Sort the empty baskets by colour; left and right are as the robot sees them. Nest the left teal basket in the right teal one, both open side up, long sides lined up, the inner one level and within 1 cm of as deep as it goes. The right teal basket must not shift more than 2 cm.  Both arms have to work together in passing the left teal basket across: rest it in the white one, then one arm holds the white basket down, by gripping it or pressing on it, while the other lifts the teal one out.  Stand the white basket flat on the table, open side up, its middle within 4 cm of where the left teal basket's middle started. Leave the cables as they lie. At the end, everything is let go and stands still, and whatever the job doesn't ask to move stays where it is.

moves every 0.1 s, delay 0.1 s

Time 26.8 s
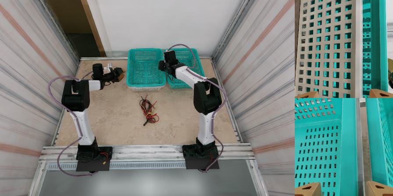C560 R526681421483564575597523502029 L458688410579529554532405504036

R498515496497500500500 L500497500
R498515496497500500500 L500497500
R499516496496500500500 L500497500
R499516495496500499474 L500497500
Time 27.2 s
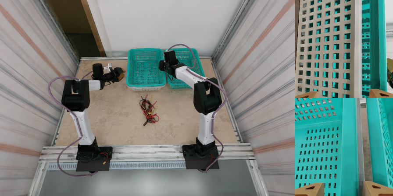C560 R526681421483564575597523502026 L458688410579529554532405503036

R499516495496500499474 L500497500
R497516495496500500488 L500497500
R497515495496499500487 L500497500
R497515495496499500487 L500497500
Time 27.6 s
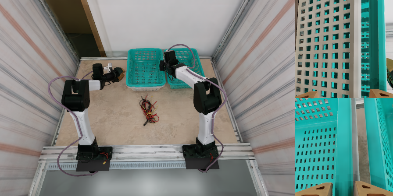C560 R526681421484564575597523502014 L458688410579529554532405503036

R500510495496499500490 L500497500
R502504495496499501490 L500497500
R503502496496499502490 L500497500
R503501496497499504490 L501497500
R500501495497499506490 L500497500
R500501495497499508490 L500497500
R500501495497499508490 L500497500
R500501494497499508490 L500497500
R499501494497499507490 L501497500
R499501494497499507490 L501498500
R500500494497499506490 L500498500
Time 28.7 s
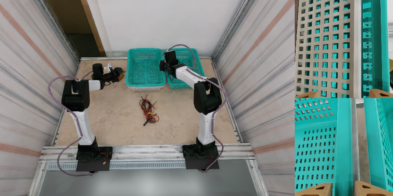C560 R526682421483564575597524502014 L458688410579529554532405503036

R500500494497499506490 L500498500
R500500494497499506490 L500498500
R500500494497499506490 L500498500
R500500494497499506490 L500498500
R499499494497499505490 L500498500
R499499494497499504490
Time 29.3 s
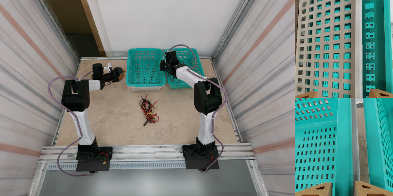C560 R527682421481564575597526502014 L458687410579529554532405503036

R498499494498499503490
R497499494498500502490
R498499494
R498499494
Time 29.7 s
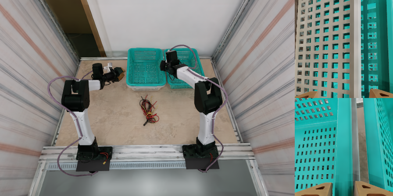C560 R527682421480563575596528502014 L458687410579528554532405503036

R498499494
R498499494
R498499494
R498499494
R498499494
R499499495
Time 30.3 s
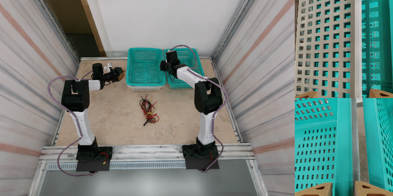C560 R527682421480563575596529501014 L458687410579528554532405503036

R500499497
R501499498
R500499498
hold
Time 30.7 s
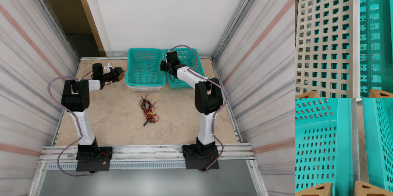C560 R527682420480564574596529501014 L458687410579528554532405503036

R500498499 L508500500500500500494
R500497499501499500490 L514500500500500500494
R500497499 L515500501
R500497499 L516500502
R499497501 L515500503
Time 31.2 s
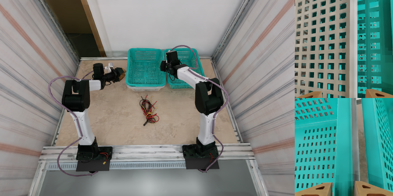C560 R527682420480564574596530500014 L460687410580528553532405503030

R498497502 L513500504
R498497502 L510500505501497500500
R498497502 L510500505501497500500
R499497502 L510499504
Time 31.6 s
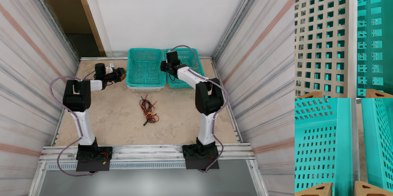C560 R527682419480564574596530500014 L462687410579529553532405504030

R498497502 L510499503
R498497502 L510498502502499500494
R498497502 L510497502502499500494
R499497502 L509498502502499500487
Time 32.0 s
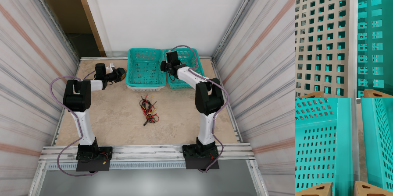C560 R527682419480564574595530500014 L462687410579529554533406504026

R499497502 L509499502501499500490
R498497502 L508500502501499499486
R498497502 L504501503501499499491
R498497502 L502503503
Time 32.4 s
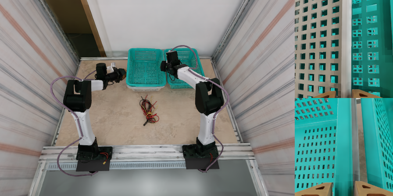C560 R527682419480564574595530500014 L464686410579529554533405502008

R499497502 L501503503
R499497502 L501504503
R499497502 L501504503
R498497502 L501504503
R498497502 L501503503
R499497502 L501504503
R499497502 L501503503
R499497502 L501503503
R498497502 L501503503
R498497502 L501503503
R498497502 L501503503
R499497502 L501503503
R499498502 L501503503
R499497502 L501503503
R499497502 L501503502
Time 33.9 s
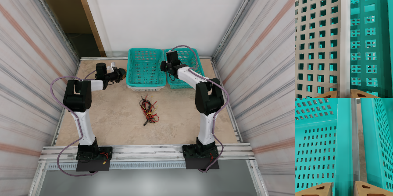C560 R527682419480564574595530500014 L464686410580528554532405502007

R499497502 L501504502
R499497502 L501504501
R499497502 L501504501
R499497502 L501504501
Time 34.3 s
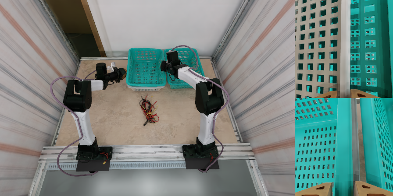C560 R528682420480564574595530500014 L464686410580528554531405503007

R499498502 L501504501
R499498502 L501504501
R499498502 L501504501
R499498502 L500504501
R499498502 L500504501
R498498502 L500504501
R498498502 L500504501
